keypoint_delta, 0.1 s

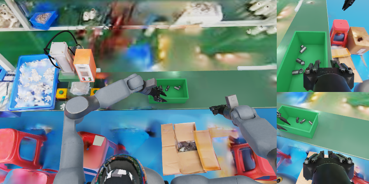R 420 1097 437, -14 87 48, 96 1 28, 13. L 165 1175 534, 66 75 1, 2 0 -100, 39. Camera 1257, -1 90 44, 100 1 0

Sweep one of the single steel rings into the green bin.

R500500500495499499504499502 L483469500496503492498503501
